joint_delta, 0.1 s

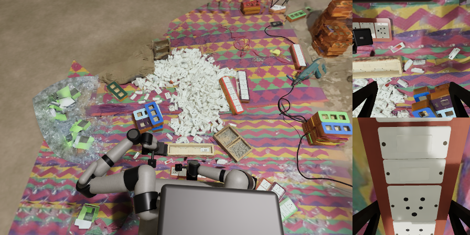R joints -20 27 -76 -99 -23 65 -40, 281 -39 23, 1 0 -100, 100 -2 1, 81. L joints -3 73 -6 -142 -24 -51 -92, 305 180 277, 1 -1 -100, 1 100 -1, 89. Camera -125 40 1434, 50 3 -86, 6 -100 0

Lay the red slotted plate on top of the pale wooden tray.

R456530477410517558479488
